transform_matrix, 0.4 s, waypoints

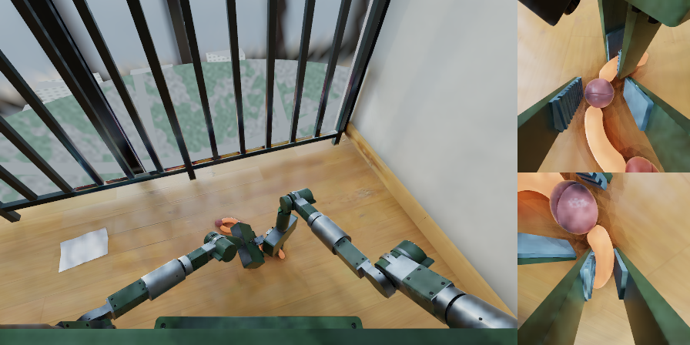R 518 -76 17, -13 3 -99, 78 -62 -12, 20. L 524 -28 28, 24 -60 -77, -93 -36 0, 49. Base. Camera 143 2 954, 63 0 -77, 0 -100 0
right matrix: 0.615 0.779 -0.125 0.518 0.787 -0.616 0.032 -0.076 -0.052 -0.118 -0.992 0.017; gripper: 0.020
left matrix: 0.277 -0.932 0.235 0.524 -0.716 -0.363 -0.596 -0.028 0.640 -0.004 -0.768 0.028; gripper: 0.049
base: 0.000 0.000 0.000

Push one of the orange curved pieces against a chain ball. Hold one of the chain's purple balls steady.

right matrix: 0.616 0.778 -0.127 0.518 0.786 -0.617 0.035 -0.078 -0.051 -0.122 -0.991 0.018; gripper: 0.004
left matrix: 0.277 -0.932 0.235 0.517 -0.716 -0.363 -0.596 -0.013 0.640 -0.004 -0.768 0.052; gripper: 0.048
base: 0.000 0.000 0.001
